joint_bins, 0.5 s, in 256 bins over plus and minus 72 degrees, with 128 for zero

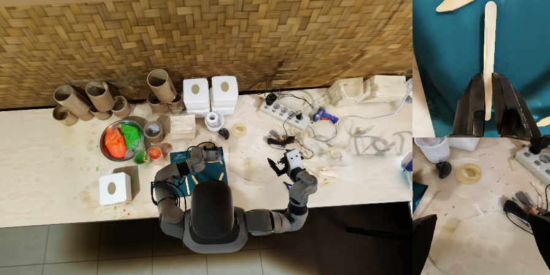R joints -9 -46 -48 -39 7 81 76, 241 -275 200, 74 33 -59, 38 -92 -4, 82. L joints -69 29 -66 -1 0 72 -60, 264 29 20, 0 -17 -98, -100 -3 0, 8. Camera 45 23 1089, 30 0 -95, -3 -100 -1

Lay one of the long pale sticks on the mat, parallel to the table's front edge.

128 128 128 128 128 128 128 255 128 128 128 127 128 128 128 62
